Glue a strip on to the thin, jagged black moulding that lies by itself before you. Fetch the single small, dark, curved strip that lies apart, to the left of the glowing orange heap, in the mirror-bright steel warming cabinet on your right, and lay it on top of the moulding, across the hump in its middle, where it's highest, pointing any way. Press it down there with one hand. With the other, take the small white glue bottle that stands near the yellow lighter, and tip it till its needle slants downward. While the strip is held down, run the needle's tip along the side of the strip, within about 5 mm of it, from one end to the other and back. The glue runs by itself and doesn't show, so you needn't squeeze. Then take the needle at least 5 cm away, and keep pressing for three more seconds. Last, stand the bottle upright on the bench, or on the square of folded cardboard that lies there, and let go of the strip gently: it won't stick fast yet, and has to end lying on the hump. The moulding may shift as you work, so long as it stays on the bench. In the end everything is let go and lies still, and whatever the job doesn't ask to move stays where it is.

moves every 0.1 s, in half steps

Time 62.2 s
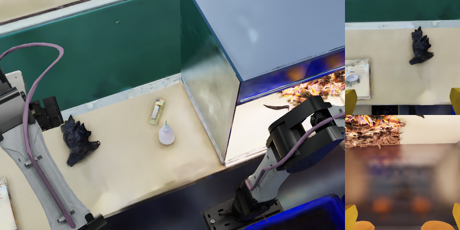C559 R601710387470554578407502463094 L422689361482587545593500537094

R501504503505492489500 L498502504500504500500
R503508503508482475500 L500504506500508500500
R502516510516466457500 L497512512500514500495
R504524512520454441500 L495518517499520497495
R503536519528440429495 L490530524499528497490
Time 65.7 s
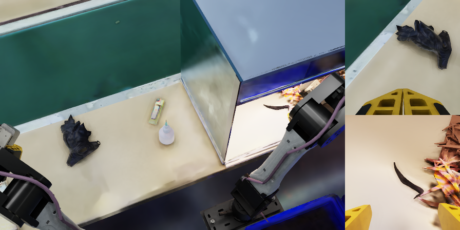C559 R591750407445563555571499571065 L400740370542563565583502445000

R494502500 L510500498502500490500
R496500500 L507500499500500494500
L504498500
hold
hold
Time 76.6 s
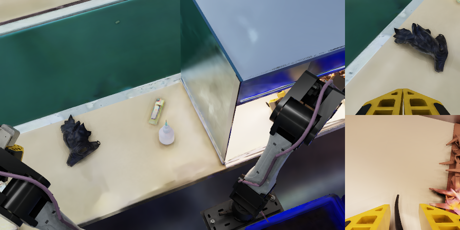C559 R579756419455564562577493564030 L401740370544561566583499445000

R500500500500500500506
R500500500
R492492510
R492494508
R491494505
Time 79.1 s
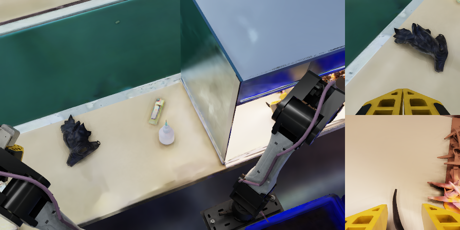C559 R581758418455564562578495562033 L401740370544561566583499445000

R487540490494494510500
R488532493496494509500
R490528494497496507500
R491520496497496507500
R493514497500496506500
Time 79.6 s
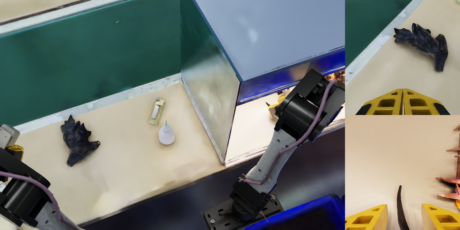C559 R580761417453565560578498563033 L401740370544561566583499445000

R494514498500496506500
R494514498500498506500
R494514498
R496510498
R498504499
hold
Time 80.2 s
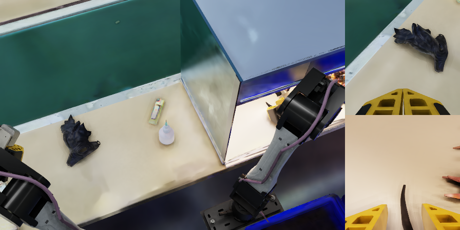C559 R579763417450564559577501564033 L401740370544561566583499445000

hold
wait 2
R502502501
R502504501
R502504501
R504504502
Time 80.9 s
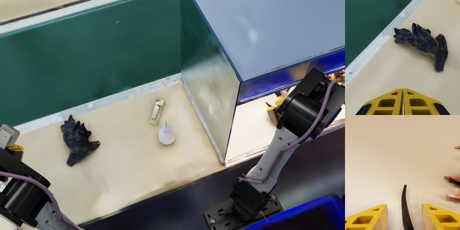C559 R578764417450563559577501564033 L401740370544561566583499445000

R504504502
R504504502
R504504502
R504504502
R504506502
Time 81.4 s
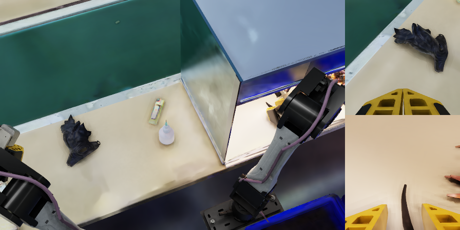C559 R578764417450563559577501564033 L401740370544561566583499445000

R504506502
R504508502
R503508499
R503510499
R503512499
